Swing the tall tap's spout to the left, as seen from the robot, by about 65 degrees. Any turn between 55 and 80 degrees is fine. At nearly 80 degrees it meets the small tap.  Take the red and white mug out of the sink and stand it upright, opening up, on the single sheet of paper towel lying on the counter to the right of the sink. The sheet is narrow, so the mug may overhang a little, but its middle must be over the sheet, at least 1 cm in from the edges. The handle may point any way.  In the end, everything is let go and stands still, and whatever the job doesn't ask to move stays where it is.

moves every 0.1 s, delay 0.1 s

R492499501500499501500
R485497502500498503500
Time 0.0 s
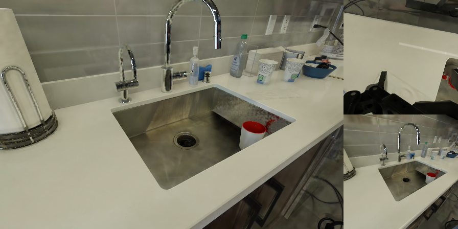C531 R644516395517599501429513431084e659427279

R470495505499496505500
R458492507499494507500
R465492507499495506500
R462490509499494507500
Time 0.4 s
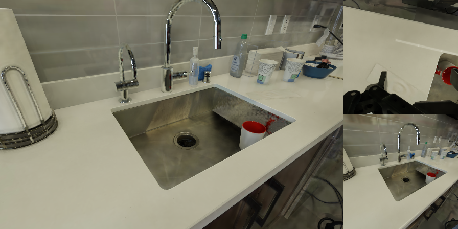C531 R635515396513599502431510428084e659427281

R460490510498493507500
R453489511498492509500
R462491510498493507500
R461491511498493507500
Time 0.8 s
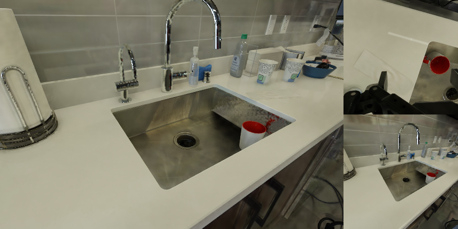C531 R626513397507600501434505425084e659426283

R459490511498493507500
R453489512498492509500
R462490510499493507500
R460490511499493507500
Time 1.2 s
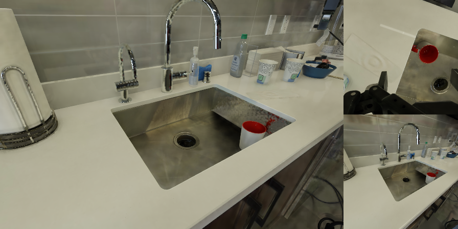C531 R613511399499600500439500421084e658425288

R458490511498493507500
R451489511498492509500
R461491511498493507500
R460491511499493507500
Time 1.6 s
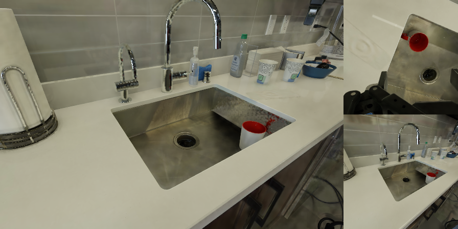C531 R603509400493600499443496418084e656425292

R457490512499492507500
R451488512498491509500
R460490510499493507500
R459490511499493507500
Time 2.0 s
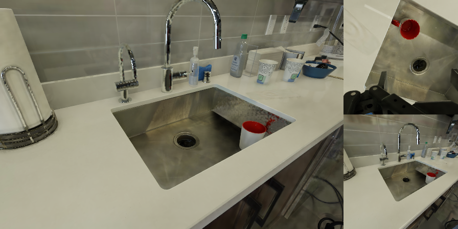C531 R591507402487599497449491415084e654424297

R457490512499493507500
R451489512498492509500
R460491511499493507500
R459491512499493507500
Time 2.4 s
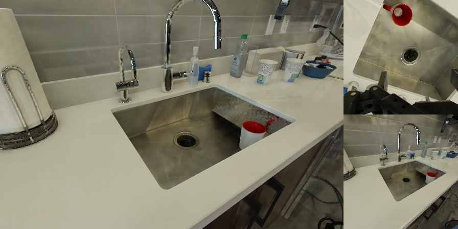C531 R579504404480598495455486412084e650423302

R456491512499492508500
R450489512498491509500
R461491511499493507500
R459493512499494506500
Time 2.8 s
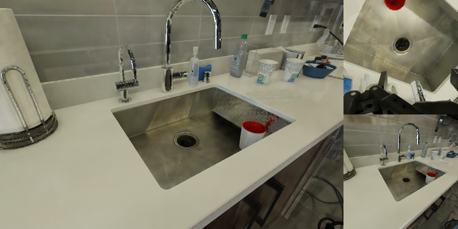C531 R569502405474596493461483409084e646423307

R457494513499494506500
R453494513499494506500
R448496514499494506500
R448499515499495505500
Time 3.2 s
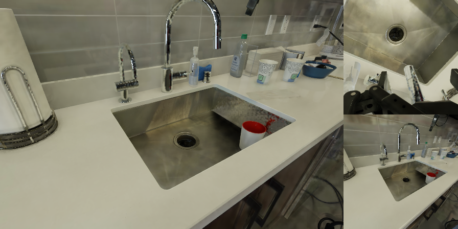C531 R558501407470595491466480408084e641424312

R451500516500495504500
R457502515500496503500
R463502514500497503500
R469501513500498502500
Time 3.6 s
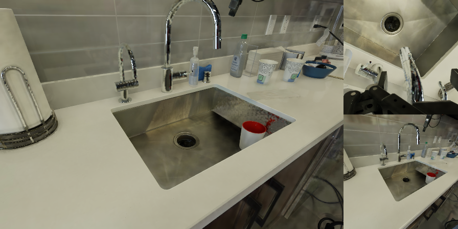C531 R545502410468594489470479407084e634426318

R474500511
R478499510
R480498508
R482498507
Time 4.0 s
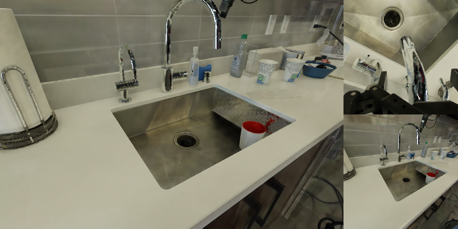C531 R540503412468594489471479407084e630427321

R483498506
R483499506
R484499505
R486498505
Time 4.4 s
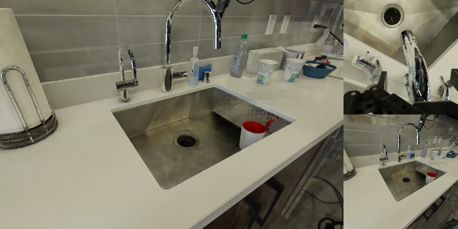C531 R536504413468594489472479406084e628428323

R489497504
R491497503
R492496503
R492496502
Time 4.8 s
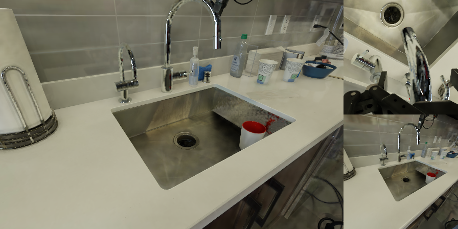C531 R535504414468594489472480406084e627428324

R493497502
R494498502
R496499501
R498500501
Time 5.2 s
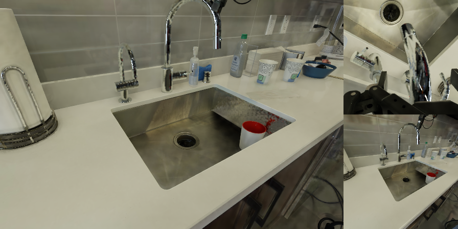C531 R534503414467594489471479407084e626429324

hold
hold
hold
hold
R501499499500500500460
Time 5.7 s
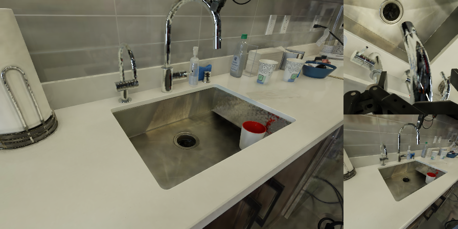C531 R533504414467594489471479407084e626429325

R501499499500500500460
R501499499500500500460
R501499499500500500460
R501499499500500500460
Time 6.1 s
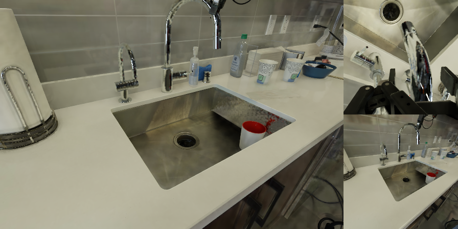C531 R533504414467594489471479407053e626429325

R501499499500500500460
R501499499500500500460
R501499499500500500466
R501500499500500500472
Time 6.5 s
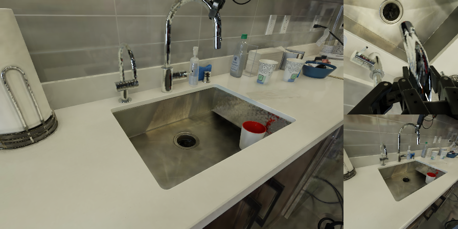C531 R533503414467594489471479407028e626429325

R501500499500500500472
R501500499500500500472
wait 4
R499500497500501500490
R497500495500503500490
R492500488500509500490
R486500482500514500490
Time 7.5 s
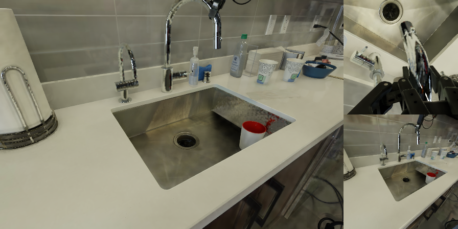C531 R533503414467594489469478408028e626429324

R479500476501519500490
R474500472502522500490
R470500471502525500490
R468500472502526500490
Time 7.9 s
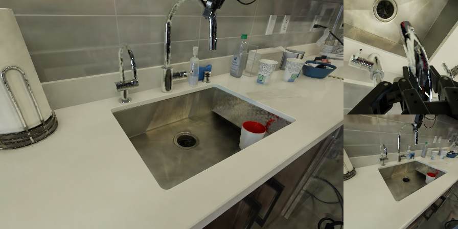C531 R527503408465594494453477415028e627427321

R467501475502525500490
R466501477502525500490
R465501479502525500490
R464501481502525499490
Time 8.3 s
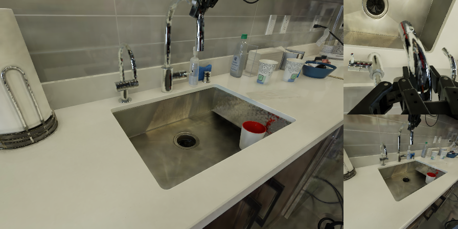C531 R515503401464593505430477433028e627427317

R463502483501525499490
R462502485501525498490
R460502487500525498490
R458502489499525498490
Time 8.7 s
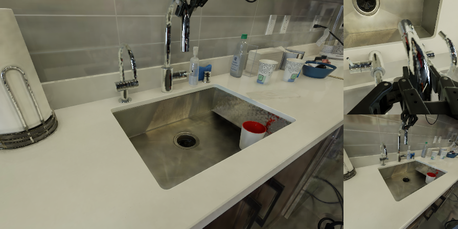C531 R507503398466593515417478450028e624428317

R468503491499518498490
R469503493498517499490
R470503494498516498490
R470503495498516498490
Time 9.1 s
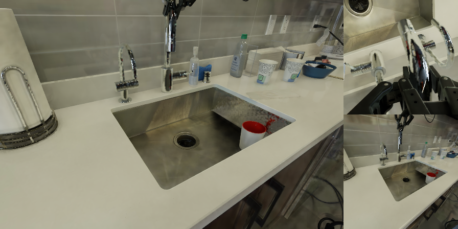C531 R498503397469593521408477467028e618430318

R475503495498512498490
R478503496498511498490
R480503496499509498490
R481503496499509498490
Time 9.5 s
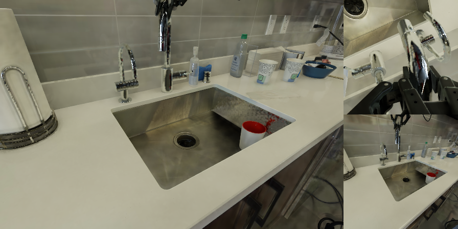C531 R493503397472593524405477478028e614432320

R482503496499508498490
R482503496499508499490
R485503496499506499490
R485503496499506499490
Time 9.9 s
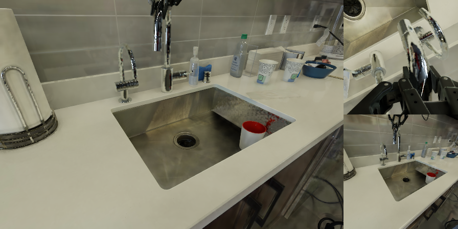C531 R489502397474593526404477485028e611433321

R485503496499506499490
R486503496499505499490
R488504495499504499490
R490504495499503499490
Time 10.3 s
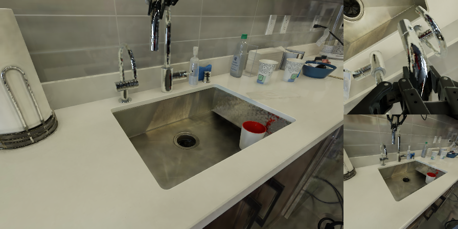C531 R488502398475593527403477489028e609435322

R491504495
R492504495
R492504494
R493504494
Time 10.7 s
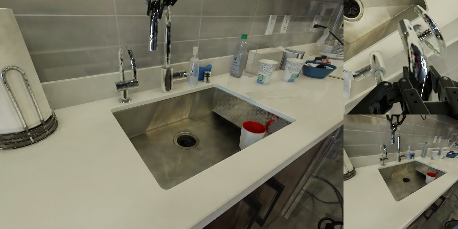C531 R487502398476593527403477490028e608435322

R495504494
R496504494
R497504494
R498504493
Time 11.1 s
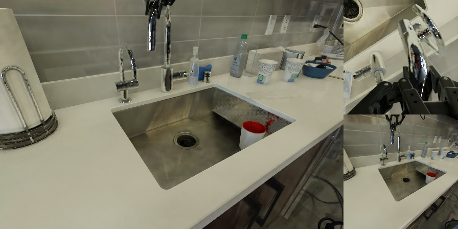C531 R486502398476593528403477492028e607436322

R498504493
R498504493
R498503493
R498504493
R498504493
R498504493
R498504493
R498504493500498499529
R498504493500498499529
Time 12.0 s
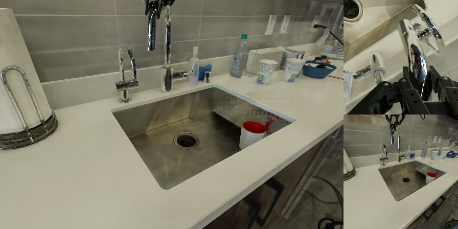C531 R486502398476593527403477493028e606436322

R498504493500498499529
R501502499500499499521
R505501507500499499511
R508499511
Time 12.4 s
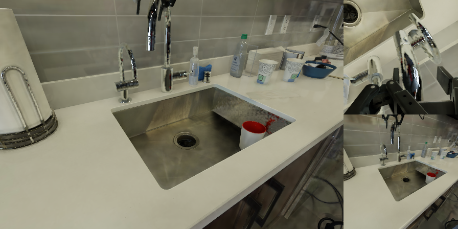C531 R484504394476594526403478492055e606436321

R506499510
R504498507
R502498502
hold
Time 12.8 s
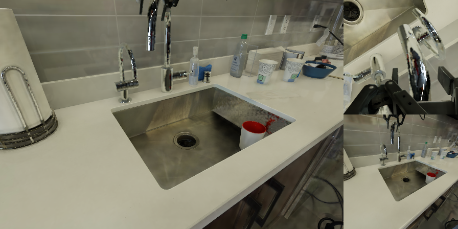C531 R486504397477594527403478492056e606436322

R499499498
R499499498
R500499498
R500499493
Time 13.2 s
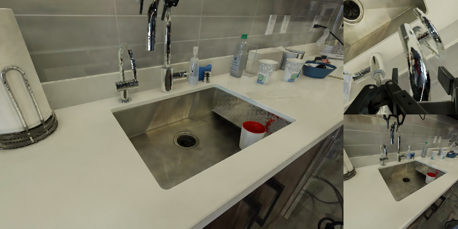C531 R485504397477594527403479491056e606436322

R501499488
R504498474
R508498462
R510498463
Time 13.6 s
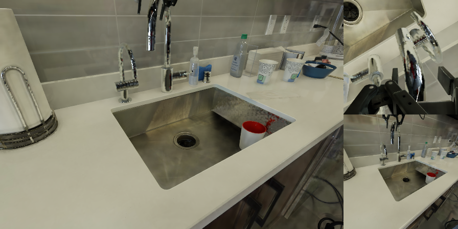C531 R484503392476594526403478489056e607435321

R522506464500501499500
R533515470500500498500
R540521474500500497500
R544527483500499498500
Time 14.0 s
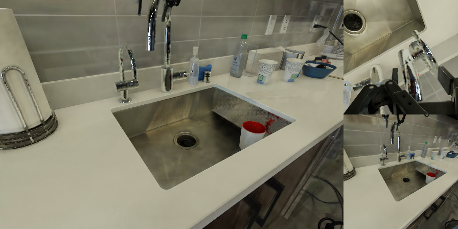C531 R489506382478595523403481487056e612432317

R545530491500497498500
R547532497500495498500
R537524500500496499500
R537524501499496500500
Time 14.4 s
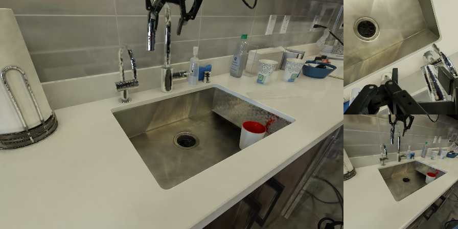C531 R498513380482596521402485485056e617429315

R537525500499495500500
R540529499498494500500
R533523499498496500500
R534523499498496500500
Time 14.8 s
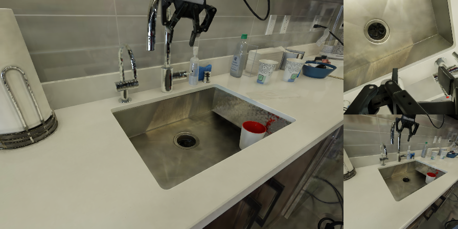C531 R508521381484597519403488480056e621428315

R535524499498496500500
R539528499498495500500
R532522499498496501500
R534523499498496501500
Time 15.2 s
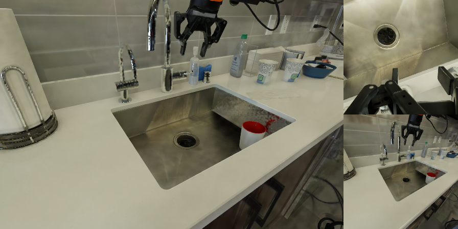C531 R517528382486598516404490475056e624427314

R535524499498495501500
R539527499498495500500
R532521499499496501500
R533522500499496500500
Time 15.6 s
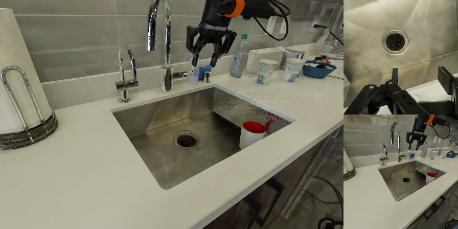C531 R526536382488599512405492471056e626426314

R534523499499496500500
R538527499498495500500
R531521499499496501500
R533522500499496501500
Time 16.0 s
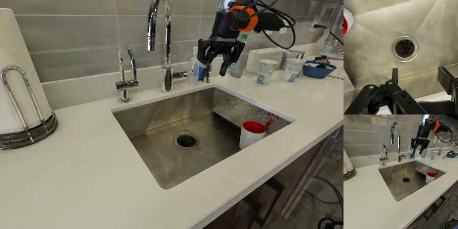C531 R535543383491599510406495466056e627426314

R534523500499496500500
R538526500498495500500
R531520499499497501500
R531522500499497501500
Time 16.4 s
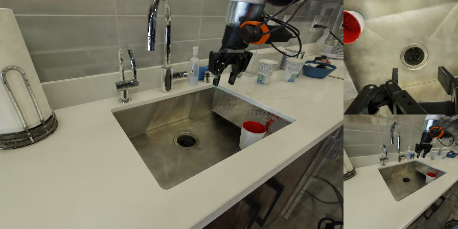C531 R545552384493600506408496461056e628426315

R533524500499496500500
R537528500499495500500
R530522501499497500500
R530525501499497500500
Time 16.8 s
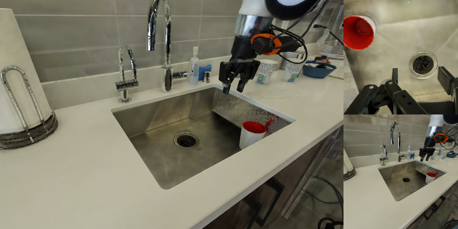C531 R553558384495600504410498457056e629426316

R529528502499496500500
R532534502499496500500
R526528503
R526531503499497500500
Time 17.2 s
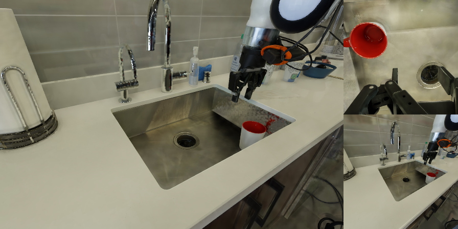C531 R562565384497600502412499452056e628427318

R525533503500497499500
R526536503500497499500
R522532503
R518530503500498500500
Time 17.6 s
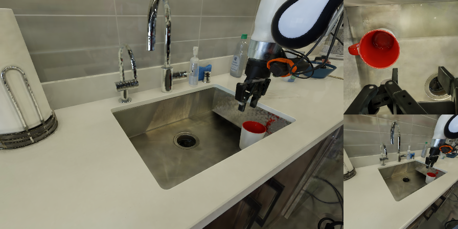C531 R569574384500600500414500449056e626428321

R514527503
R511524503
R510521502
R509518502501500501500
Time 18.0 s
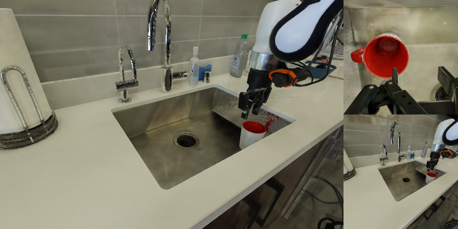C531 R573581385501600499415500447056e622430325

R507515502
R505510502
R503510502
R502510501
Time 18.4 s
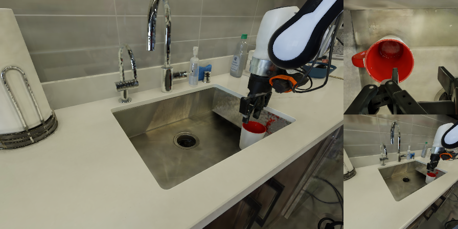C531 R575585385502600498416500446056e620432327

R502511501
R502512501
R502509502
R502506502
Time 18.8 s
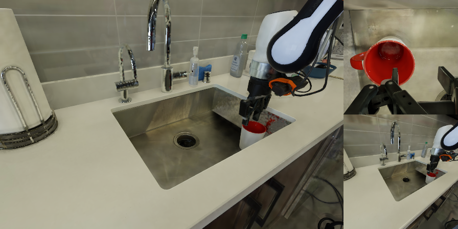C531 R575588385501600498416500446056e618432328

R502504502
R501502502
R501502502
R501502502
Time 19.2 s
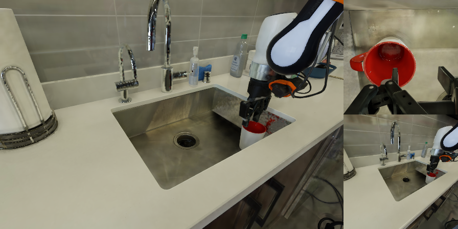C531 R575588385501600498416500446056e618433329

R502502501
R502501500
hold
hold
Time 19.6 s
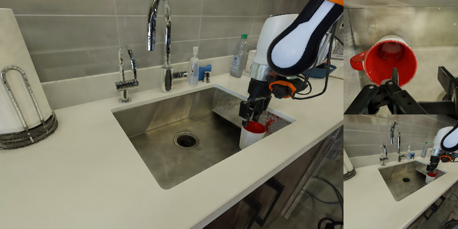C531 R575589385500600500415500447056e618433329

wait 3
R500505500
R500511500
R500519500
R500524500
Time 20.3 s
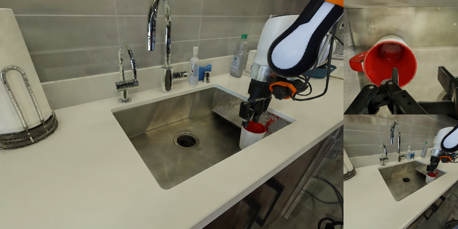C531 R575589385499600500415499447056e617434330

R500526501
R500524502
R499520503
R497515504
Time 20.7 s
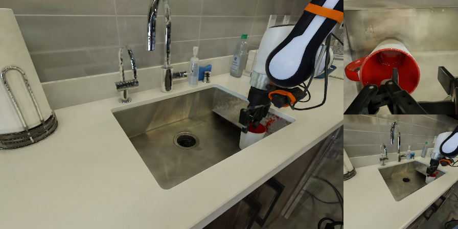C531 R576596384500600500415500447056e614436333

R496512505
R496511505
R496512505
R497513504
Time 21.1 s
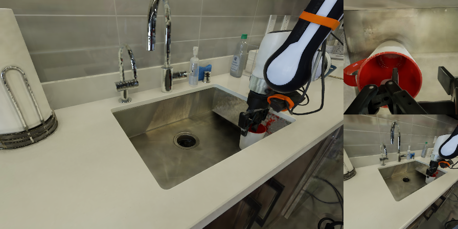C531 R576599384500600500415500447056e612438335

R497511504
R497508504
R497505505
R496503505
